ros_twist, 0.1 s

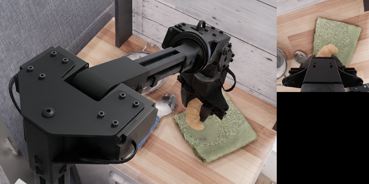R 315 -9 56, -1 -1 -100, -26 -97 1, 31. Camera -12 -121 599, 45 32 -83, 58 -82 0

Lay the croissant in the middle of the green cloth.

twist: {linear: {x: -0.001, y: -0.025, z: -0.015}, angular: {x: 0.00, y: 0.02, z: -0.03}}
gripper: {position: 0.024}
